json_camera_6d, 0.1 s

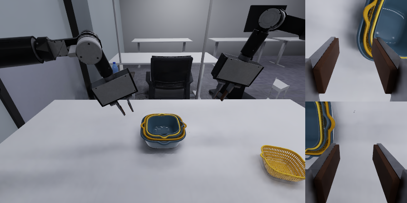R 271 -20 599, -24 76 60, 97 21 13, 30. L -103 37 599, 26 71 66, 91 -41 9, 30. Base. Camera 537, -1 -87 -49
{"right": {"position": [0.271, -0.020, 0.599], "rotation": [0.027, -0.615, 0.788, 0.970, 0.206, 0.128], "gripper": 0.030}, "left": {"position": [-0.103, 0.037, 0.599], "rotation": [-0.328, -0.574, 0.750, 0.909, -0.407, 0.085], "gripper": 0.030}, "base": [0.000, 0.000, 0.000]}

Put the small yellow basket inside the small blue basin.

{"right": {"position": [0.271, -0.020, 0.599], "rotation": [0.027, -0.615, 0.788, 0.970, 0.206, 0.128], "gripper": 0.030}, "left": {"position": [-0.141, 0.018, 0.578], "rotation": [-0.328, -0.574, 0.750, 0.909, -0.408, 0.085], "gripper": 0.030}, "base": [0.000, 0.000, 0.000]}
